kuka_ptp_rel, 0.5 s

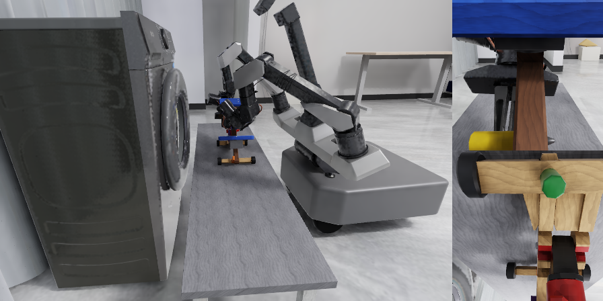R joints 7 116 -36 -29 51 106, 293 -164 415, 8 82 -57, -100 7 -3, 0. L joints -44 133 -58 -54 -40 39, 271 -99 447, -5 -95 -31, -100 6 0, 19. Camera 451 1023 770, -12 -92 -37, -99 13 -1

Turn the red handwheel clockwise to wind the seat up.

R: PTP_REL {A1 1.27, A2 -0.26, A3 9.51, A4 -10.41, A5 -0.81, A6 1.37}
L: PTP_REL {A1 0.19, A2 0.05, A3 0.26, A4 -0.73, A5 -0.77, A6 -0.47}
L: GRIP(0.0)
